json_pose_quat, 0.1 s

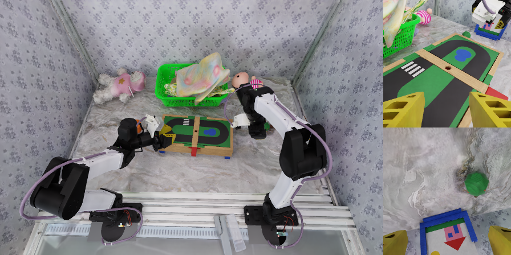R 334 -284 129, 16 -42 -89, 98 -4 19, 69. L 287 93 148, 46 -85 -25, -85 -50 16, 40. Camera -171 -8 869, 56 2 -83, 3 -100 -1
{"right": {"position": [0.334, -0.284, 0.129], "rotation": [0.214, 0.715, 0.660, -0.087], "gripper": 0.069}, "left": {"position": [0.287, 0.093, 0.148], "rotation": [0.357, 0.710, -0.349, 0.497], "gripper": 0.040}}

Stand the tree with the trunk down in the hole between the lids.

{"right": {"position": [0.357, -0.305, 0.123], "rotation": [0.167, 0.633, 0.748, -0.107]}}
